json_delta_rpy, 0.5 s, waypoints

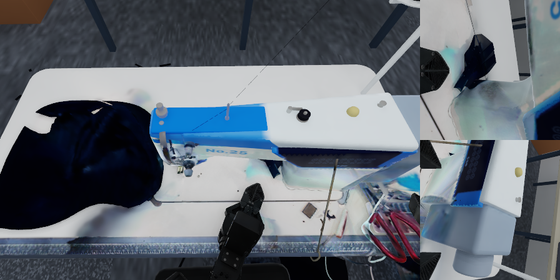R 269 -337 203, 79 20 -58, 27 -96 3, 108. L 306 -70 31, 82 -43 -38, -46 -89 1, 0. Camera 157 39 571, 47 1 -88, -1 -100 -1

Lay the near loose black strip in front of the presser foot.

{"left": {"position": {"x": 39.4, "y": -51.3, "z": -1.8}, "rotation": {"roll": 0.2, "pitch": -0.1, "yaw": 13.1}}}
